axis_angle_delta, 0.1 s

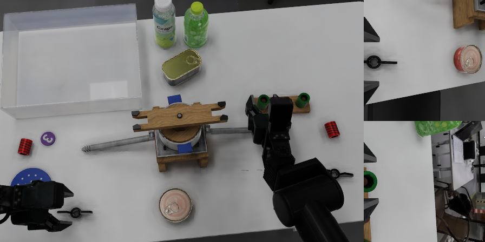R 613 -199 46, 90 0 -44, 0 -100 0, 51. L 358 266 72, 0 -51 -86, -100 0 0, 55. Camera 217 14 1034, 33 -1 -94, -3 -100 0

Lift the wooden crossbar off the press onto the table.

right position: -0.3 0.0 0.6; rotation: -0.94 -0.31 0.11 0.1; gripper: 5.2
left position: 0.0 0.0 0.0; gripper: 5.6
